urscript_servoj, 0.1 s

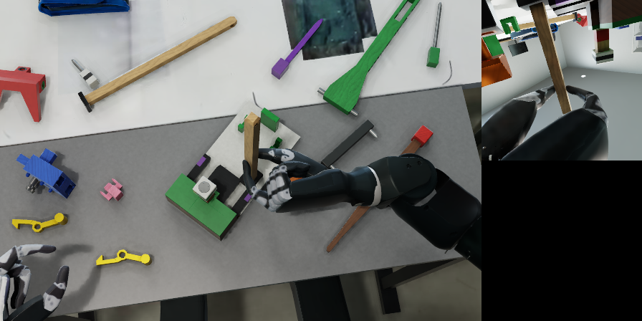R joints -40 -33 52 15 -118 13 -61, 437 -15 119, 72 70 1, -68 70 23, 14, tips 19 95 171, 20 131 188, 2 93 123, -16 98 125, -34 101 121. L joints 15 28 12 -23 -2 -13 -8, 319 249 158, 46 -88 -7, 76 36 54, 24, tips 12 92 169, 14 137 180, 20 94 118, 37 92 111, 53 94 119. Camera 182 26 1018, 27 -3 -96, -11 -99 0
servoj([-0.7067, -0.5800, 0.9069, 0.2614, -2.0634, 0.2281, -1.0605]) # right
rq_move(213) # right
set_thumb([0.019, 0.095, 0.171]) # right
set_index([0.020, 0.131, 0.188]) # right
set_middle([0.002, 0.093, 0.123]) # right
set_ring([-0.016, 0.098, 0.125]) # right
set_little([-0.034, 0.101, 0.121]) # right
servoj([0.2575, 0.4873, 0.2016, -0.4010, -0.0406, -0.2343, -0.1438]) # left
rq_move(187) # left
set_thumb([0.012, 0.092, 0.169]) # left
set_index([0.014, 0.137, 0.180]) # left
set_middle([0.020, 0.094, 0.118]) # left
set_ring([0.037, 0.092, 0.111]) # left
set_little([0.053, 0.094, 0.119]) # left

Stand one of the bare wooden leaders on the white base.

servoj([-0.7020, -0.5793, 0.9159, 0.2364, -2.0608, 0.2220, -1.0499]) # right
rq_move(255) # right
set_thumb([0.020, 0.095, 0.171]) # right
set_index([0.020, 0.130, 0.188]) # right
rq_move(179) # left
set_thumb([0.012, 0.093, 0.169]) # left
